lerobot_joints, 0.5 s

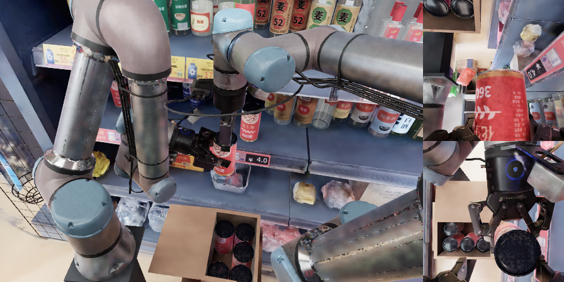R joints 121 -108 121 -103 -90 127, 230 -5 -127, 0 -1 -100, 100 -8 0, 88. L joints 47 -59 155 -247 -133 22, 255 -8 -213, -1 -94 -34, 100 -1 0, 66. Camera -328 -6 373, 74 6 -67, 8 -100 0
{"right_j1.pos": 121.3, "right_j2.pos": -108.3, "right_j3.pos": 120.5, "right_j4.pos": -102.5, "right_j5.pos": -90.1, "right_j6.pos": 126.9, "right_grip.pos": 100, "left_j1.pos": 46.7, "left_j2.pos": -58.8, "left_j3.pos": 154.8, "left_j4.pos": -247.1, "left_j5.pos": -133.2, "left_j6.pos": 21.6, "left_grip.pos": 75}

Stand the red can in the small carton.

{"right_j1.pos": 121.3, "right_j2.pos": -108.3, "right_j3.pos": 120.5, "right_j4.pos": -102.5, "right_j5.pos": -90.1, "right_j6.pos": 126.9, "right_grip.pos": 100, "left_j1.pos": 44.8, "left_j2.pos": -58.4, "left_j3.pos": 156.3, "left_j4.pos": -249.0, "left_j5.pos": -133.0, "left_j6.pos": 21.0, "left_grip.pos": 29}
